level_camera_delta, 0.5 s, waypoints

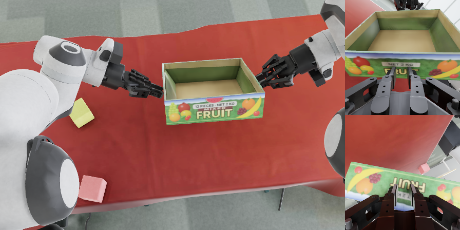R 250 837 446, -83 47 -28, 6 -43 -90, 21. L -47 845 422, 90 41 -17, 11 -58 -81, 21. Camera 1001, 0 93 38, 100 0 0

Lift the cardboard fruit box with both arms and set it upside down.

R448475485451514521499 L488475484451480475501
